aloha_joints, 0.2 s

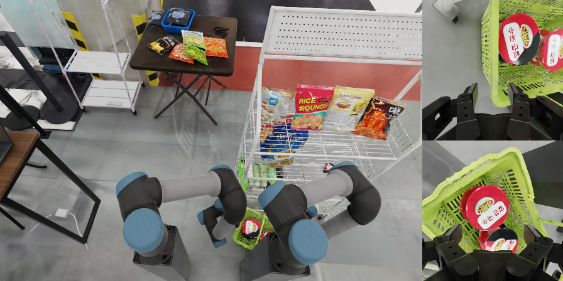R joints -243 19 92 -176 -93 83, 222 -416 289, -24 34 -91, -52 74 42, 85. L joints -242 31 71 -207 -107 -41, 258 -106 253, -15 -35 -93, -36 -86 37, 42. Camera -165 48 1849, 56 2 -83, 6 -100 2
[-4.228, 0.540, 1.247, -3.608, -1.863, -0.722, 0.50, -4.235, 0.328, 1.610, -3.077, -1.630, 1.448, 1.00]

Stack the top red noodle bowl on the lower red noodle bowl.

done
